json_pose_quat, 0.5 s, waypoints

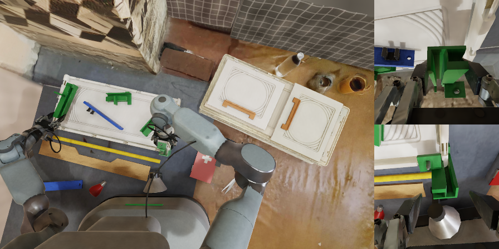R 284 -75 155, -48 10 -87, -22 -97 2, 69. L 451 468 89, 65 -25 -72, 36 93 1, 45. Camera 303 -199 1137, 9 2 -100, 0 -100 -2
{"right": {"position": [0.284, -0.075, 0.155], "rotation": [0.021, -0.961, 0.110, 0.251], "gripper": 0.069}, "left": {"position": [0.451, 0.468, 0.089], "rotation": [0.372, 0.170, 0.910, -0.065], "gripper": 0.045}}

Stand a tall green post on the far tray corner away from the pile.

{"right": {"rotation": [0.020, -0.961, 0.111, 0.251]}, "left": {"position": [0.496, 0.467, 0.158], "rotation": [0.365, 0.429, 0.825, 0.051], "gripper": 0.000}}
